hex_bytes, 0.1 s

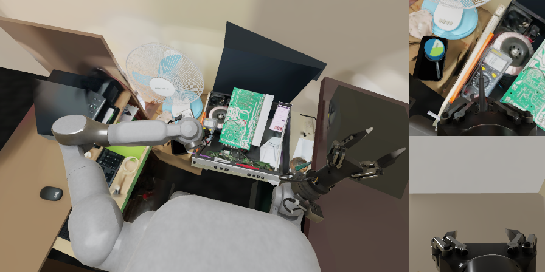R 382 408 151, 42 -84 35, 88 28 -38, 88. L 0 907 351, 18 94 30, 93 -26 27, 11. Camera 1028, 0 93 37, 100 0 0

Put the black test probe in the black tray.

8008008008008008000008667648058278137A4FFF
